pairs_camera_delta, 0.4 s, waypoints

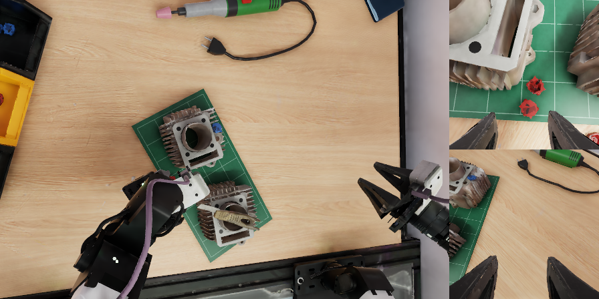R 270 49 619, -68 -59 45, 72 -64 25, 41. L -103 67 653, 22 -31 92, 50 85 17, 40. Camera 714, 33 -1 -94

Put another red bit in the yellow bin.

R: position x=+0 y=+0 z=+0 rotation rx=+0.0 ry=-0.1 rz=-0.1 grip=+1 | L: position x=-8 y=+7 z=+11 rotation rx=-0.8 ry=-1.0 rz=-1.3
